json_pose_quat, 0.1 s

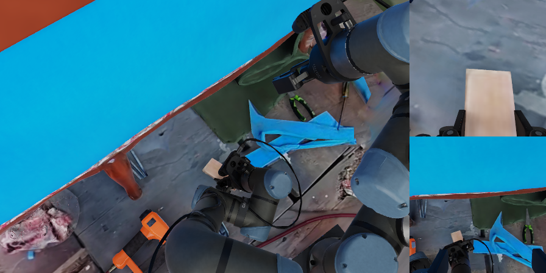R 374 -368 626, 46 -1 -89, -1 -100 0, 87. L 412 -250 42, 54 17 -82, 36 -93 5, 54. Camera 153 0 1268, 30 -21 -93, -57 -82 0
{"right": {"position": [0.374, -0.368, 0.626], "rotation": [0.003, 0.971, -0.006, 0.238], "gripper": 0.087}, "left": {"position": [0.412, -0.250, 0.042], "rotation": [0.032, -0.937, -0.180, -0.297], "gripper": 0.054}}

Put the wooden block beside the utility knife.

{"left": {"position": [0.361, -0.237, 0.036], "rotation": [0.004, -0.952, -0.079, -0.295], "gripper": 0.014}}
